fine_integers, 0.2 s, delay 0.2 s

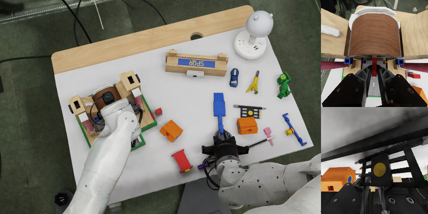R 330 -317 53, 76 -22 -61, 27 96 -1, 12. L 447 11 122, 38 7 -92, 20 -98 0, 10. Camera 83 -37 1230, 31 -8 -95, -26 -96 0
33017,-31729,5341,3052,22087,-1581,1169,44712,1123,12240,-30315,-3020,-6036,1003

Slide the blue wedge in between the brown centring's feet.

32989,-31732,5313,3046,22110,-1567,0,44812,1227,12976,-30293,-3042,-6104,0
